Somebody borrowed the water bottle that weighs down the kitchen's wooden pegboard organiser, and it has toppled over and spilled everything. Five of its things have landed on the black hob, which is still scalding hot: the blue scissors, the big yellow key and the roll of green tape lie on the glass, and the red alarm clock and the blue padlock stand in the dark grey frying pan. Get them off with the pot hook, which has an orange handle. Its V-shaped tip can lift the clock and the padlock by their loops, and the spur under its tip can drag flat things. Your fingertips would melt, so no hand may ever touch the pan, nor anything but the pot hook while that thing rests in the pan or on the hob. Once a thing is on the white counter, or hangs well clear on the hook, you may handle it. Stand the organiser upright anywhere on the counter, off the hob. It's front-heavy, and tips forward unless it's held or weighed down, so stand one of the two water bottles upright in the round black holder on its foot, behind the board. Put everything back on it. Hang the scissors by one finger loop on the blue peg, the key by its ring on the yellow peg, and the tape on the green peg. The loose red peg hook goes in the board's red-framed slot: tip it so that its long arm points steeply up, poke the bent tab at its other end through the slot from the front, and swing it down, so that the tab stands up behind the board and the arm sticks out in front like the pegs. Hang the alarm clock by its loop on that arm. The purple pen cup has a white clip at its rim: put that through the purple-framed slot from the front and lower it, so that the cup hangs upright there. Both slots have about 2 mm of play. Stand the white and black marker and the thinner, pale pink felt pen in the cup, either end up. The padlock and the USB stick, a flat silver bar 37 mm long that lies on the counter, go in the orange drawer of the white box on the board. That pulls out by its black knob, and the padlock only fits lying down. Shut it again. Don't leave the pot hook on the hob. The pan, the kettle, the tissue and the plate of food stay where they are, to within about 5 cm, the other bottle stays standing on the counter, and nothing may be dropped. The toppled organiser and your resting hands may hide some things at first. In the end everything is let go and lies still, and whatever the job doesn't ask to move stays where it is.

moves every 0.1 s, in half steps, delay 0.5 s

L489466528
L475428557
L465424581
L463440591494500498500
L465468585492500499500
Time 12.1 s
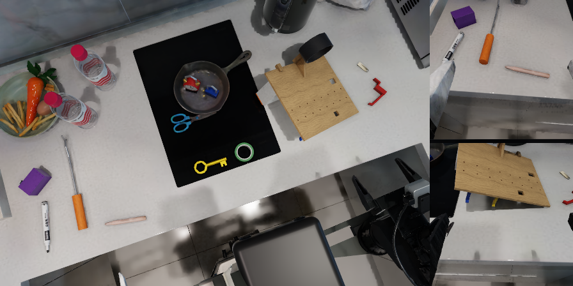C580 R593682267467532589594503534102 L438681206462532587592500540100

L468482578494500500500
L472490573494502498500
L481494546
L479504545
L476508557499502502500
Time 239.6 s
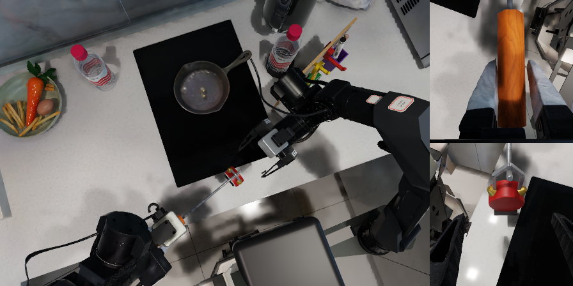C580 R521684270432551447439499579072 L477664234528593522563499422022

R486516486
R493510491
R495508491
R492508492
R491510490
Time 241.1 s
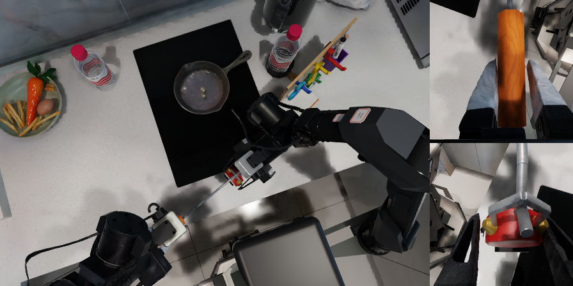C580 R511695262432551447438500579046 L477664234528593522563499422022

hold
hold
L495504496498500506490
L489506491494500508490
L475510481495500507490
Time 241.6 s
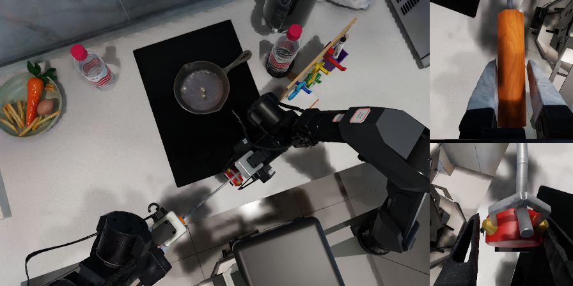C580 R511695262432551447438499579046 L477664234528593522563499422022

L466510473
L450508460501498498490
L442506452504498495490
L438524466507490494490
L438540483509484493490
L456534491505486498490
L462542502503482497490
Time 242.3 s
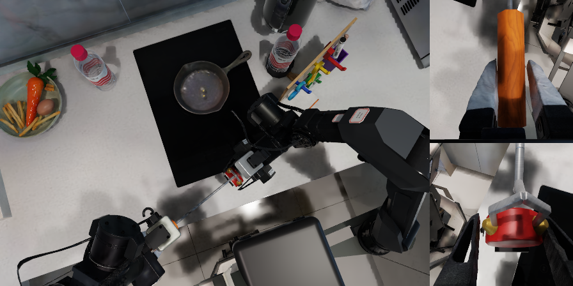C580 R511695262432550447438500578046 L472665230526594520562499421022

L468552515508484492490
L457568515504478495490
L472550506502484496490
L474550506502486496490
L468558515505486493490
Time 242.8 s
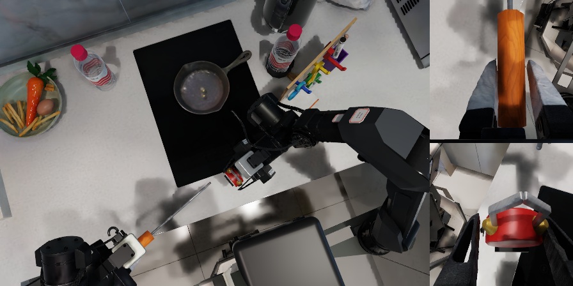C580 R511695262432550447438500578046 L460671226531591528566501425022

L462570514503482493490
L474554506500486494490
R517500505500508500490 L474552505500488494490
R535500510500514500490 L469558513505486493490
R549500514501516498490 L464572513504482491490
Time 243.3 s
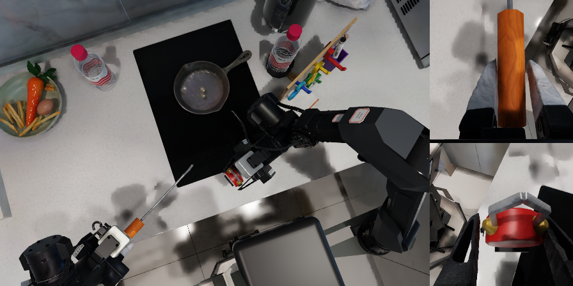C580 R511695262432550447438500578046 L453682231531586540575504434022

R534498512500512500490 L477554503499486491490
R541498515500516500490 L477554503499486493490
R557500519500520500490 L471558514506484492490
R569500522500524500490 L467572512505482489490
R547500517500518500490 L480558501499488491490
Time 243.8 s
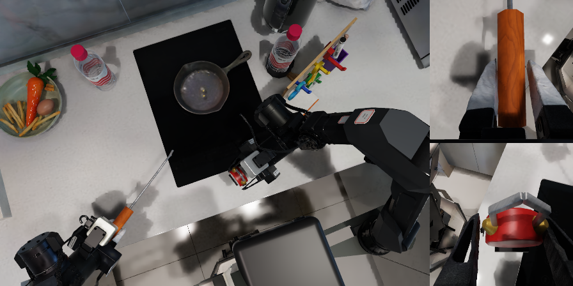C580 R515696263430551450442500582046 L445694236530581550582505443022

R544500518501518498490 L480558502499488491490
R549500522500522500490 L473560513504486491490
R558498526502526501490 L468574510503482488490
R541500517501518498490 L482558501498488488490
R545500523501522498490 L497534492494494493490
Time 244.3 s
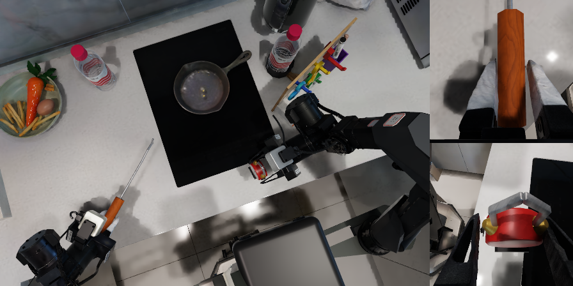C580 R527696267423550461455501589046 L437707240527576559589504454022

R555502534500530500490 L503512493
R547502528500526500490 L502504494
R547502528500526500490 L502504494
R555500535500532500490 L502504494
R544502529501524498490 L503504493
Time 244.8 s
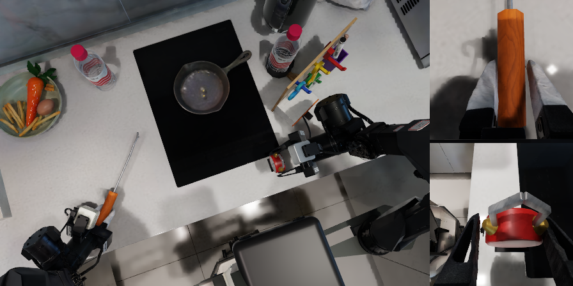C580 R538696271418551475471501596046 L431718244525572565593500463022

R544500531501524498490 L502504494
R552500541500532500490
R541500532502526501490
R540502534501526498490
R547502543500532500490
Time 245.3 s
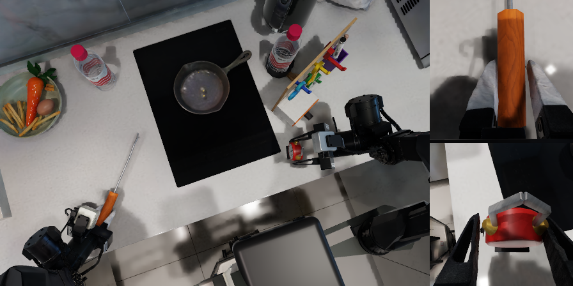C580 R550696279414550495494501600046 L431719244525572565593500464022

R538500533503524499490
R538502533501524498490
R546502545498532499490
R537502537501524498490
R534504538501522498490
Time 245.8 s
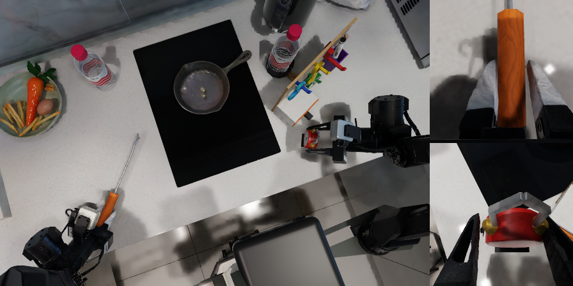C580 R560696288415550514517501599046 L431719243525572564593499464022

R542504550500528500490
R538504544501524498490
R535504547501522498490
R537502558500526500490
R537502558501526498490
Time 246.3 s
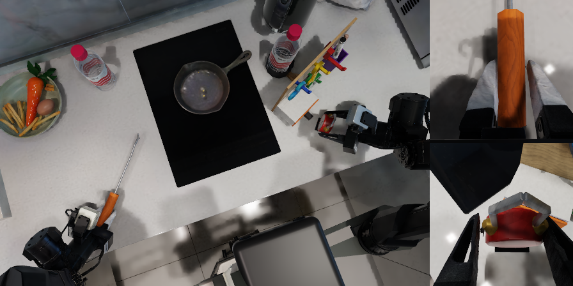C580 R570696297420550533538500593046 L431719243525572564593499464022

R524502536503514499490
R518500531503510499490
R519500534500512500490
R518498535501512498490
R516500530503510499490
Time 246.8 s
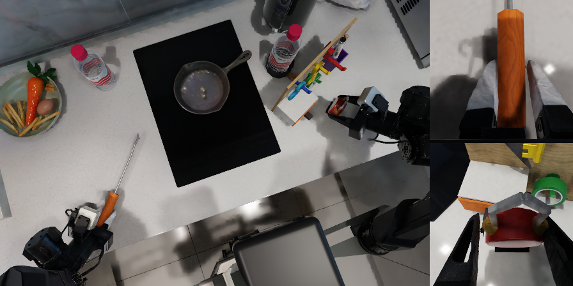C580 R578696309428550548557502582046 L431719243525572564593499464022

R514500523503508499490
R512500518501508498490
R510498517500508500490
R509498519500506500490
R509498519503506499490
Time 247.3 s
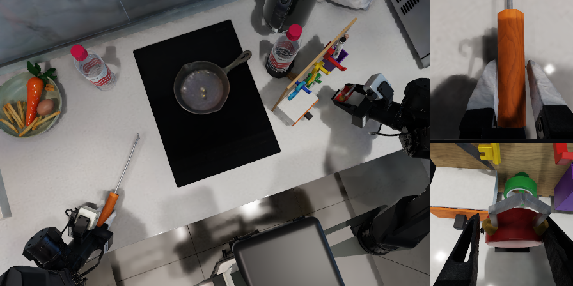C580 R582697316434550555565502576046 L431719243525572564593499464022

R510500517501506498490
R507502509
R504500506
R503500503
R503498503
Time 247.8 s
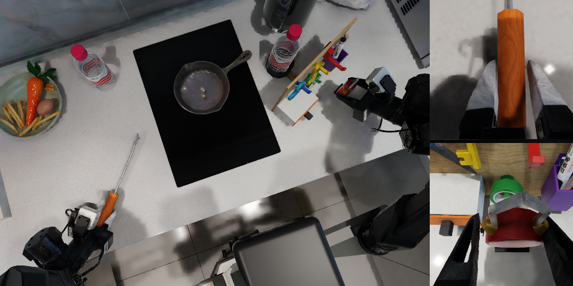C580 R584697320437550559569502573046 L431719243525572564593499464022

R503498503
R504500502
hold
hold
hold
hold
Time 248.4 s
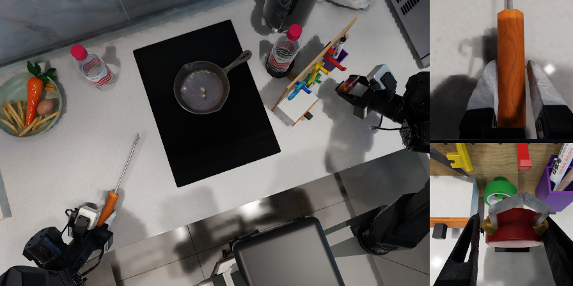C580 R585697322438550560570501571046 L431719243525572564593499464022

R490500513
R480500527499502497490
R471498529
R470498526
R470500525
R473500523
R479500513
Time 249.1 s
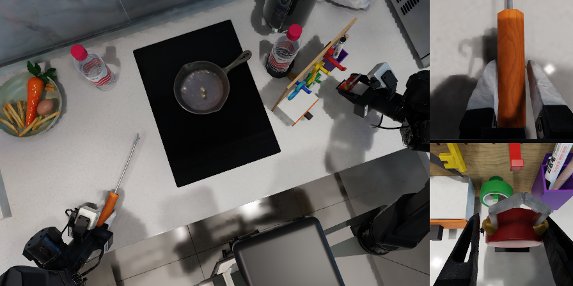C580 R585697324440551561572501570046 L431719243525572564593499464022

R485504511
R487508512
R487508512
R491504507
R491504507
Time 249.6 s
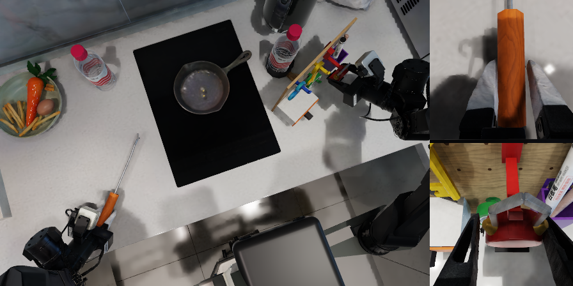C580 R580697330440552561572500570046 L431719243525572564593499464022

R490506509
R488506508
R489506506
R491502505
R495498502
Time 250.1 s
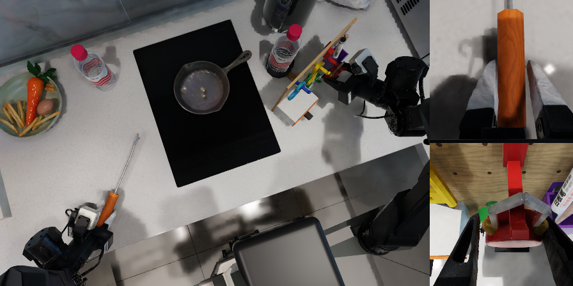C580 R578700332440553561572501570046 L431719243525572564593499464022

R497498503
R497498501
R497498501
R497498501
R496498500
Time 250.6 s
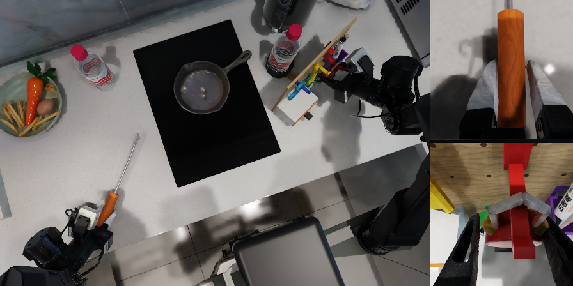C580 R576701333440552561572501570046 L431719243525572564593499464022

hold
hold
hold
hold
R502500501500500500514 L500520500
R500500500500500500512 L500540500
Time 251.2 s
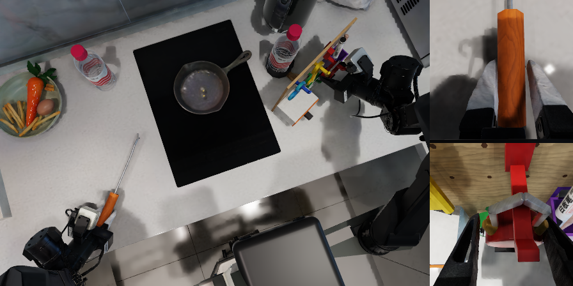C580 R576701333440552561571501570046 L431719243525572564593499464022

R500500500500500500509 L504546495
L505538493
L505520498499502497525
L504508500498502499525
L503502499500502500519
hold
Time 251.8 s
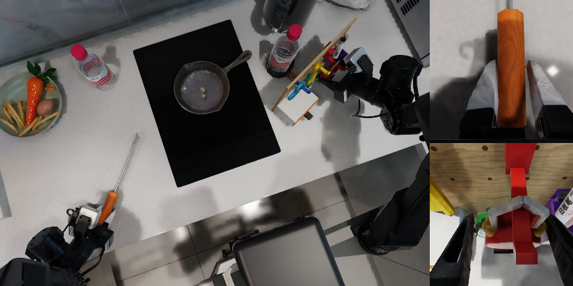C580 R576701333440552561571500570056 L430723244524572565593501464022

hold
hold
hold
R522500479
R544498457
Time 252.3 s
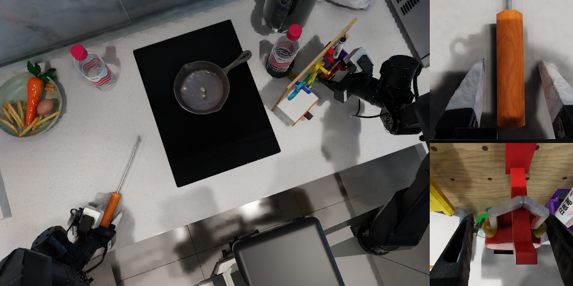C580 R576701333440552561571500570057 L431727243525572564593499464045

R539500468
R540494471
R546490461
R559474466 L495476487
R557460476 L489452474
R557446489 L481432473
R558438496 L478428476505496504500
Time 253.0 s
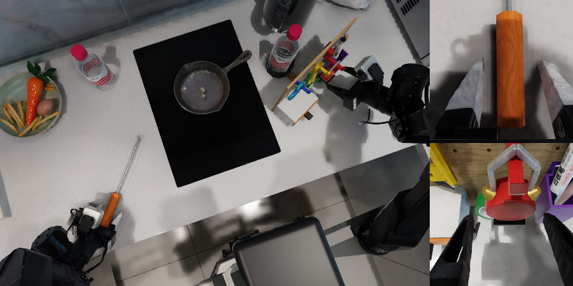C580 R582701328439552560571501570057 L431727243525572565593499464045

R539460501 L479442483504496506500
R516482504 L482460491502498505500
L489472495
L491478496
L491482496
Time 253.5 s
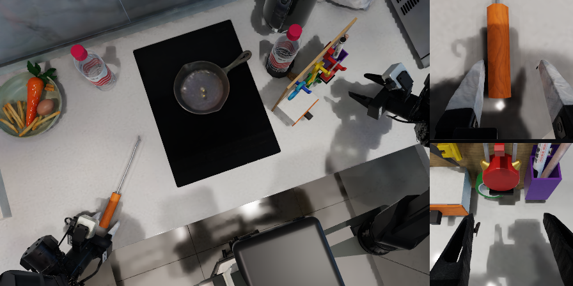C580 R594693321439552559570502571057 L431719237528573563593496463045

L491484496
L491484496
L491484496
L492488499
L495494502
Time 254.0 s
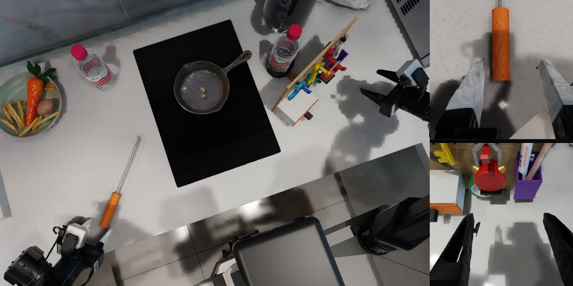C580 R597689321440551561572500570057 L429712234527573563593498464045

L497496503
L497498503
L497498503
L497498503
hold
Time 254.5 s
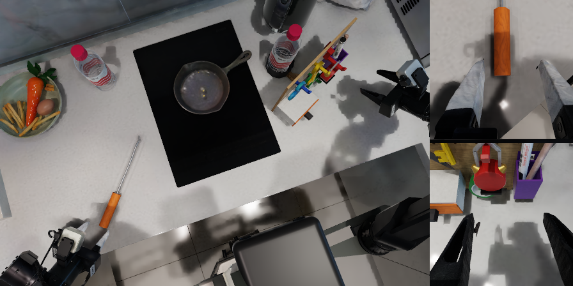C580 R597689321440552561572500570057 L428709232526573564593498464045

hold
hold
hold
hold
hold
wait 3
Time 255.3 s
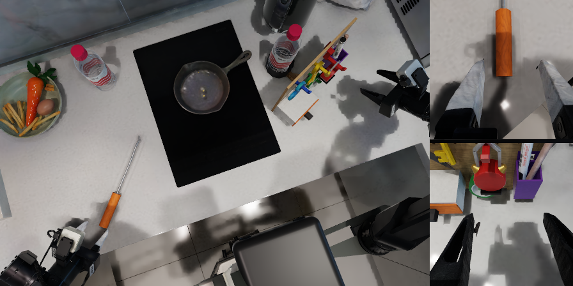C580 R597689321440551561572500570057 L427709233526572564593499464045

hold
hold
hold
hold
hold
